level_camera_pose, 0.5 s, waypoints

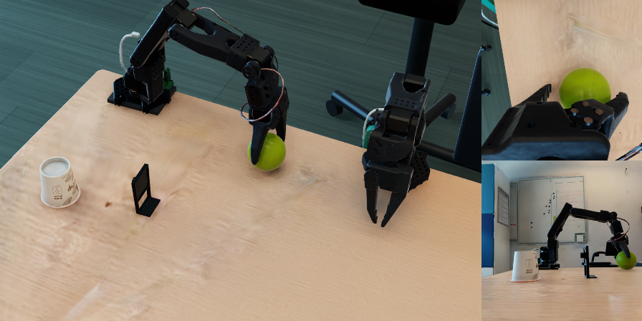R 58 904 1004, 21 97 -11, -49 1 -87, 77. Camera 933, 0 68 73, 100 0 0
R515726501521597489451501413077

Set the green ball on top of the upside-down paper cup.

R514726500520597489449501414055
